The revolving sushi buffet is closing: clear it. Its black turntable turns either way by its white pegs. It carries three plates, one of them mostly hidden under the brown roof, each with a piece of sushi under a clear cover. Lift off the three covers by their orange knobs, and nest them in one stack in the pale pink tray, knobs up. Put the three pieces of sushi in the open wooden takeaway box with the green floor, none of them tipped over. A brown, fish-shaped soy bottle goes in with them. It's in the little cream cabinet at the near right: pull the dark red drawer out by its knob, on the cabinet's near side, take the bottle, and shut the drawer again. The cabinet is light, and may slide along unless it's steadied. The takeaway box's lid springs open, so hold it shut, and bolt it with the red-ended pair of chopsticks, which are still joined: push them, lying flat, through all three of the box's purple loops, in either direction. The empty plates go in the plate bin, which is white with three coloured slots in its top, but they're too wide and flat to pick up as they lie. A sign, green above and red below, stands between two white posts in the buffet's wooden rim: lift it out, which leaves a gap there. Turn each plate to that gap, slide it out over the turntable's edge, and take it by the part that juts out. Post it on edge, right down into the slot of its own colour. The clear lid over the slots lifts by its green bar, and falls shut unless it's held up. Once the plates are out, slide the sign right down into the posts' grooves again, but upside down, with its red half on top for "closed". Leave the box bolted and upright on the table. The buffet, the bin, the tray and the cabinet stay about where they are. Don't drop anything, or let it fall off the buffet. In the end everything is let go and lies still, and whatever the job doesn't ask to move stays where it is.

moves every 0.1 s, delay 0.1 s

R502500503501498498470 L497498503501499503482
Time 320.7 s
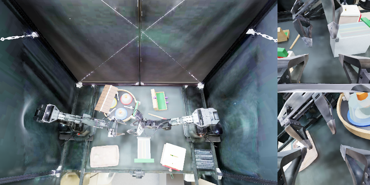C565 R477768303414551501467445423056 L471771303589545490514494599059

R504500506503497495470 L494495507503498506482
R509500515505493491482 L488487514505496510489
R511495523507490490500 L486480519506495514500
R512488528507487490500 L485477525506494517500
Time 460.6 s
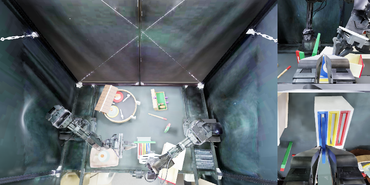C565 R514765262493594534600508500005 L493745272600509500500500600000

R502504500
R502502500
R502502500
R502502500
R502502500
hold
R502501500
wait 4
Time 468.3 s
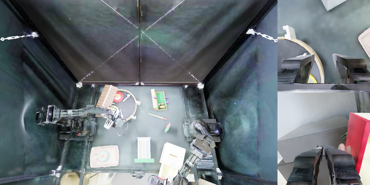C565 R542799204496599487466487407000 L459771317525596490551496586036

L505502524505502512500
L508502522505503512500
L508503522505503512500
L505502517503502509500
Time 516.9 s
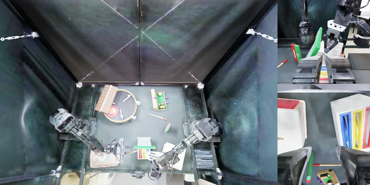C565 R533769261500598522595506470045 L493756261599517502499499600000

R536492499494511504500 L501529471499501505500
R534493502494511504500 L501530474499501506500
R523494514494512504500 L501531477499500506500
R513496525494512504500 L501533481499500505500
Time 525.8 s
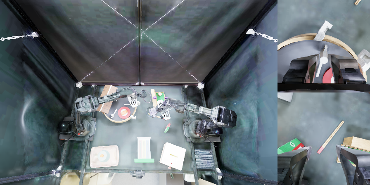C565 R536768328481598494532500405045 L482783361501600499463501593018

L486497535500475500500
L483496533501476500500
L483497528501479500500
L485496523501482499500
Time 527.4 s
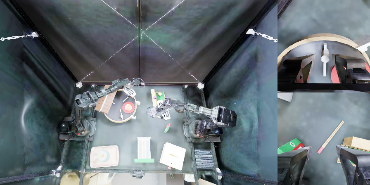C565 R536768328481598494532500405045 L474781375499600499430500571034

R493500503500496501506 L496465490501504498500
R487500507501493502506 L492464483501507498500
R477501513501488503500 L487472473501510499478
R471501517501484504500 L484481465501512499478
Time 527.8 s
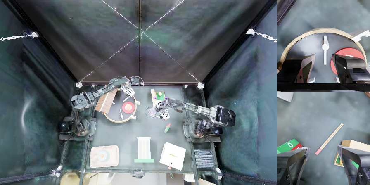C565 R532768330480598493541501409050 L471771372500600500433500574025

R466501520501481505500 L482490460500514500487
R464501521501480505500 L482493460500514500500
R463501521501480505500 L481498460500514500500
R463501521502480505500 L481501459500514500500
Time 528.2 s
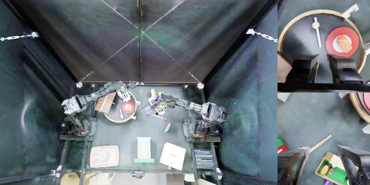C565 R519770338477597488565506424050 L463767358501600500446500584013

R464500521502481505500 L482502459500514500500
R463500521501480505500 L482503459499514501500
R464499520501480504500 L482504459499514501500
R464499521501480505500 L481504459500514501500
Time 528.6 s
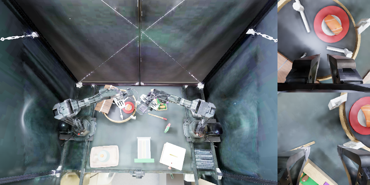C565 R506771345476596484582511444050 L457767345501600500460500591013

R464498520501480505500 L482504459500514500500
R465498520501481505500 L480505460499514501500
R466501518501484504500 L481505460499514501500
R468502516501488503500 L481505460499513502500
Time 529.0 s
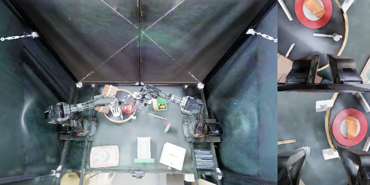C565 R493774352476595479592516464050 L450767332502600501474500597013

R479500509500493502500 L487506472499510502500
R486498505500497502500 L488506476499509502500
R491497504 L487506477499508502500
R492497503 L487506476499508502500
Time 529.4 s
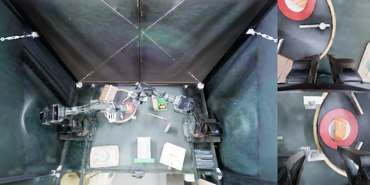C565 R488776354476595478593516468050 L447766325502600500482500598013

R494495502 L491506480499506502500
R496493501 L492506484500505502500
R498492500 L492507486500504503500
R499492499 L493506486500505502500
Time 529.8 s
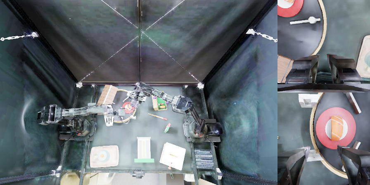C565 R487777355476595478593517468050 L445766319503600500488500599013

R499492499 L494506488499504503500
R500492499 L494507490499504503500
R500493499 L494506491499503503500
R499493499 L494507490499503503500
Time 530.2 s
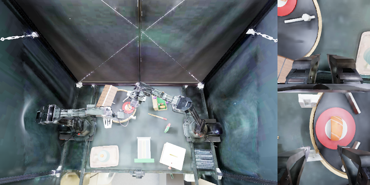C565 R487777355476594478593517468050 L443766316503600500492500600013

R499494499 L494506490500503502500
R500494500 L495507492500503502500
R500494499 L497506494500502502500
R500495499 L498506497
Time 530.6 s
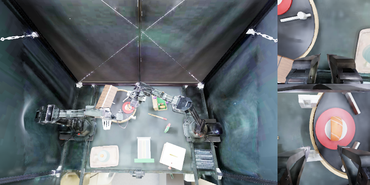C565 R487776355475594478593517468050 L442766315503600500494500600012

R500496499 L499506498
L499506498499501503500
L499506497499501503500
L499506498
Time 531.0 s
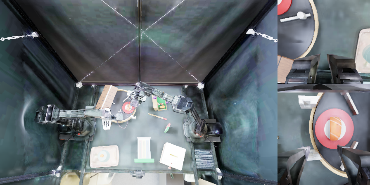C565 R487775355475594478593518468050 L442767314502600500494500600012

L499504499
L499502499
L499501499
hold
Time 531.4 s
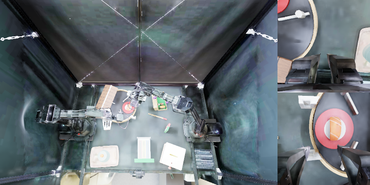C565 R487775355475594478593518468050 L442768314500600500494500600012

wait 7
R495501498
R491502495
R480505491
R474511487499500498500
R479514488
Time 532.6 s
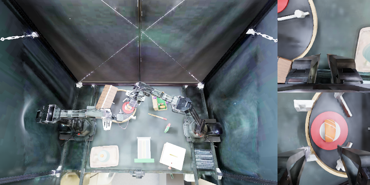C565 R481773353474594478593518467050 L442768314500600500494500600012

R484517490
R486519495499501498500
R487521495
R491518496
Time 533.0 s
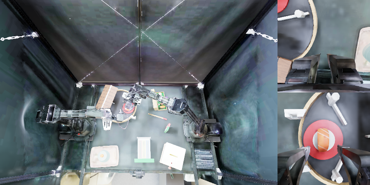C565 R476776351474594478592518466050 L442768314500600500494500600012

R494517497
R497518498
R498520499
R499521498
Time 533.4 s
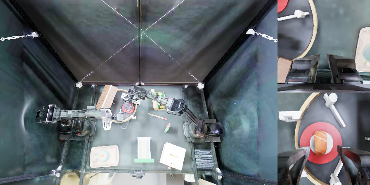C565 R475778350473594478592518465050 L442768314500600500494500600012

R499522497
R500521498
R501521498499499497500
R501519498
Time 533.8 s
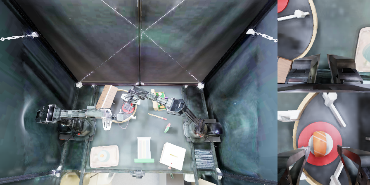C565 R474780350473594478592518465050 L442768314500600500494500600012

R501517498
R501516498
R501515498
R501514498
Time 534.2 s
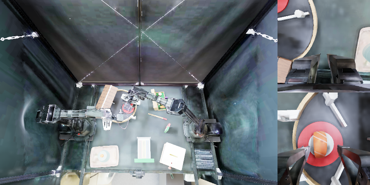C565 R475781350474594478592518465050 L442768314500600500494500600012

R501514498
R501511499
R501507499
R501504500
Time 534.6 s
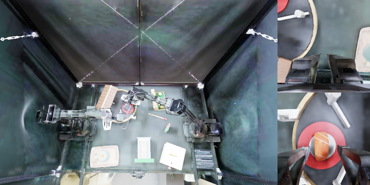C565 R475784350475594477593516466050 L442768314500600500494500600012

R501502501
R500500500
hold
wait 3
R500500500500500500468
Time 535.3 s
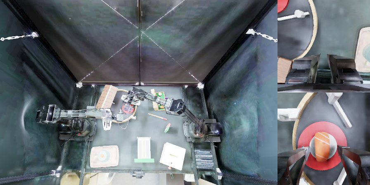C565 R475784350476594477593516466050 L442768314500600500494500600012

R500500500500500500468
R500500500501500500480
R500499501501500500494
R500499500500500500494
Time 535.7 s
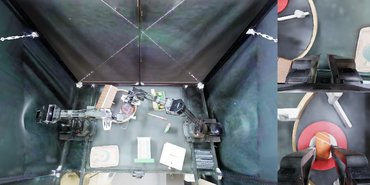C565 R475784350476594478593516466024 L442768314500600500494500600012

R500499500500500500494
R500500500500500500504
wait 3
R501492500
R503485499
R509474498500503501500
R513465496500506502500
R523462494501511502500
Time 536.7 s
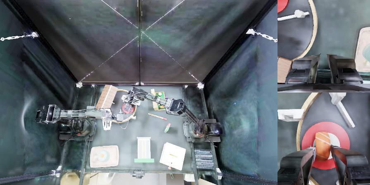C565 R478781348477595477592513464024 L442768314500600500494500600012

R530466493501514502500
R535476498500517502500 L500501501
R537483502499518501500 L501501504
R538488511500519501500 L505501512500503500500
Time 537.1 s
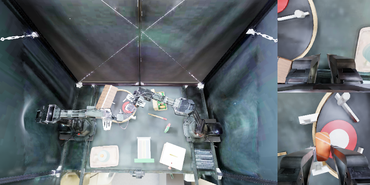C565 R490774345474595482583513446024 L442768314500600500496500600012

R540492520500520501500 L507501520500504500500
R540494525500520501500 L512501530500504499500
R540495526499520501500 L516500537500505499500
R540496524499520501500 L517499541501506499500
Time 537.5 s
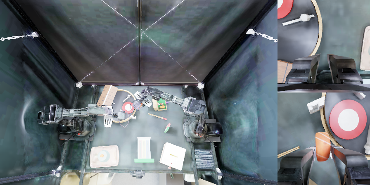C565 R501773351471595487571512431024 L444769322499600499503501600012

R539497523499520501500 L517499542501506498500
R539497523499520500500 L517499541501506498500
R539498523499520500500 L517499542501506498500
R540498524500520500500 L517502541500506499500
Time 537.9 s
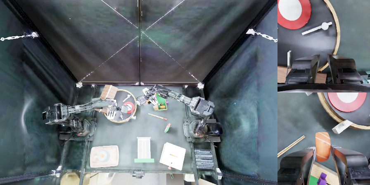C565 R514773358470595492554510416024 L449770336499600500513500599012

R540500523500520500500 L517503541500506499500
R540500523500520500500 L516506540501506498500
R539500522499520500500 L515509539501506498500
R540501523499520500500 L514514533501506498500
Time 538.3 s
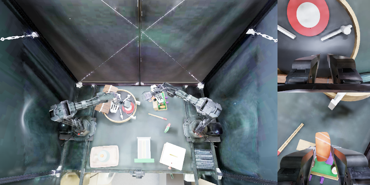C565 R527773364469595499534510406024 L454774348499600499522501598012

R540503521499519500500 L513518528501506498500
R539505521499518500500 L512521517501505498500
R538507520499516500500 L510522510501503498500
R532515518500512500500 L506516505
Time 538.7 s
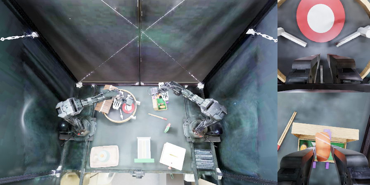C565 R541775371470595504513508401024 L458783355500600500529500596012

R527521514500509500500 L502512502
R518531509500506500500 L500505501
R511535506499503500500
R506529505
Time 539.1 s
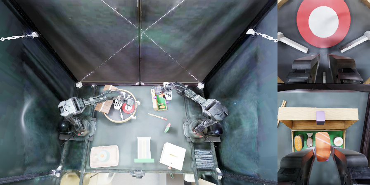C565 R546783374470595507508510401024 L459785355501600500529500596012

R505528503
R504526502
R504526502
R504523502
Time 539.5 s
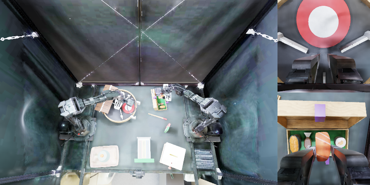C565 R546790374470595506508509401024 L459785355501600500529500596012

R504518502
R504516501
R504515502
R504516501
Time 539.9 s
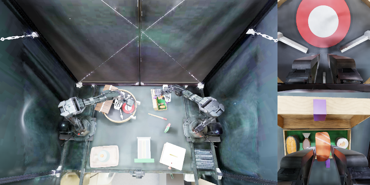C565 R546794375470595507508509401024 L458785355501600500529500596012

R504515501
R504515500
R504514501
R504511500
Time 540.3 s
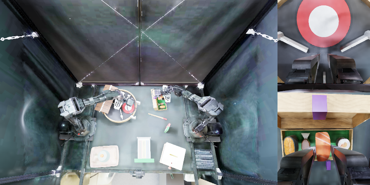C565 R546796375470595507508509401024 L459785356501600500529500596012

R503508501
R504507501
R504507500
R504506500
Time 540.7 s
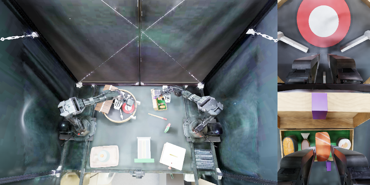C565 R546797375470595506508509401024 L459785356501600500529500596012

R504505501
R503503501
R501502500
hold
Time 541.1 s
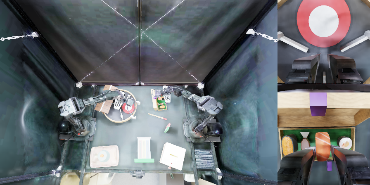C565 R547798375471595506507508401024 L459785356501600500529500596012

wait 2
R500501500
R500503500
R500505500
R500508500
R500507501
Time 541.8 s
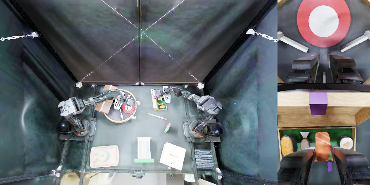C565 R547800375471595506507508401024 L459785356501600500529500596012

R500507500 L500501500
R500507500 L500502500
R500507500 L500503499
R500508500 L500505499
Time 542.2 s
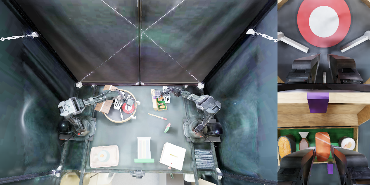C565 R547802375471595506507508401024 L459785356501600500529499596012

R500509499 L499506500
R500507500 L499507499
R500507500 L499509499
R500507499 L499511500
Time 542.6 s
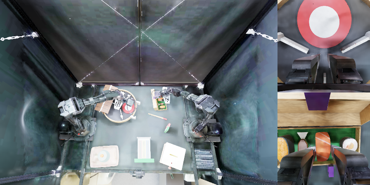C565 R547805375471595506507508401024 L459786356502600501529499596012

R500507499 L499512500
R499505500 L498512499
R500505499 L498511499
R499502499 L499509499
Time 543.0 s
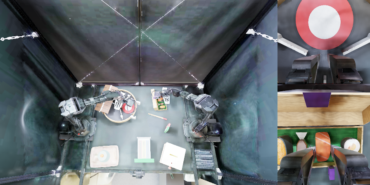C565 R547807375471595506507508401024 L459787356502600501529498596012

R500500500 L500500500500500500500
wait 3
L503500499
L506500498
R499499501500500500514 L514499496
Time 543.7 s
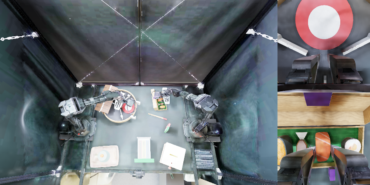C565 R547807375471595506507508401024 L459787356502600501529498596012

R500500501500500500509 L520499494
R500498501500500500505 L525499491
R500496501 L527499490
R500487502 L527499491
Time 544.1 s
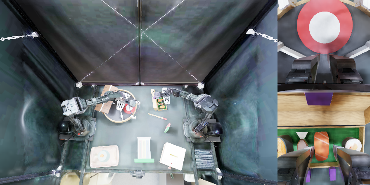C565 R548807374471596504507507400034 L466787353502600501528499596012

R499478502 L526500491
R499463502503500502500 L520500493
R499454501505499503500 L514500495
R499461501505499502500 L509499497
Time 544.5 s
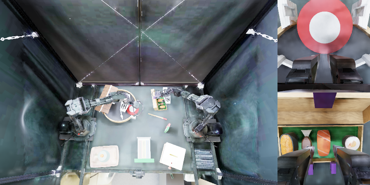C565 R549798373471596505508508401034 L471787352502600501529499596012

R498461498507498503500 L507499498
R498459493510495504500 L505498498
R497463491509495504500 L505498499
R494472482511491504500 L503490498500500499500
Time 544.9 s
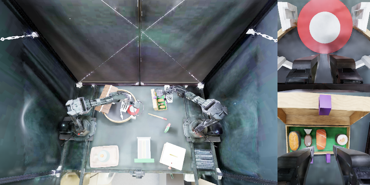C565 R549786372467594513512518402034 L471787351502600501528499596012

R490478474513487504500 L502482497500500498500
R484483468516484506509 L498472490499499494500
R481487466517482506509 L496465485499497490500
R481492467517482506506 L491467477497496486488
